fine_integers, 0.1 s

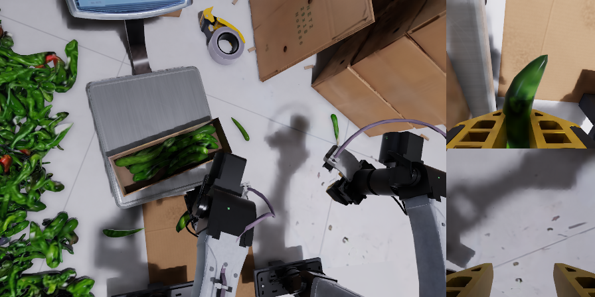R 266 -289 228, 0 0 -100, 66 -75 0, 44. L 237 74 215, -8 -2 -100, -98 -20 8, 13. Camera 314 177 851, 9 -26 -96, -9 -96 25
26643,-28862,22785,-29379,-10992,17,4395,23697,7373,21469,23791,-19497,-840,1341

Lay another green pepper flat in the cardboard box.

26651,-28850,22784,-29392,-10969,18,4444,23961,7462,21572,23807,-19504,-739,816
